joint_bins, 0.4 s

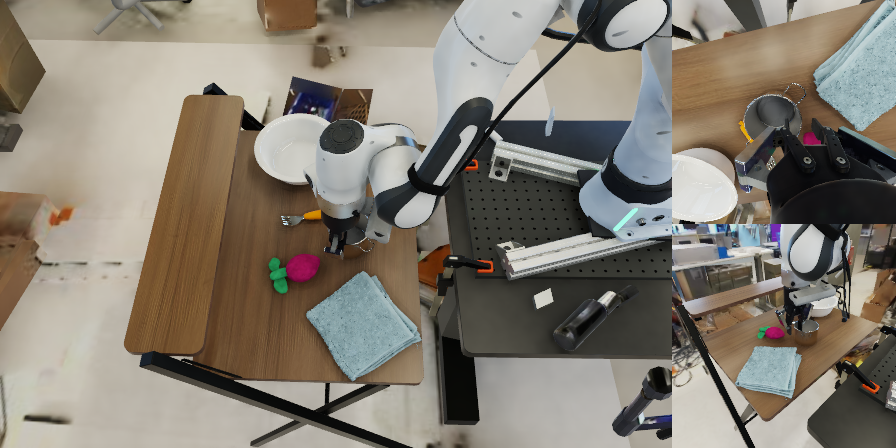R joints 9 34 3 -119 -5 154 24, 569 119 59, 0 0 -100, 18 98 0, 45. Camera 546 689 1057, 3 -53 -85, -100 -6 0

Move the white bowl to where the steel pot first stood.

98 110 136 123 149 118 88 129
